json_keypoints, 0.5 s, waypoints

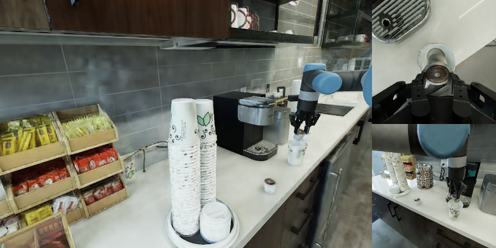R 563 -388 184, 7 -4 -100, -50 -87 0, 36. Camera 164 510 516, 81 -51 -31, -55 -83 -6
{"arm": {"points": [554.6, -382.9, 303.6, 577.2, -363.5, 184.1, 549.3, -411.9, 184.0]}}

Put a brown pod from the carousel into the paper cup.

{"arm": {"points": [587.3, -401.2, 238.0, 585.5, -373.3, 119.1, 562.5, -413.1, 119.0]}}
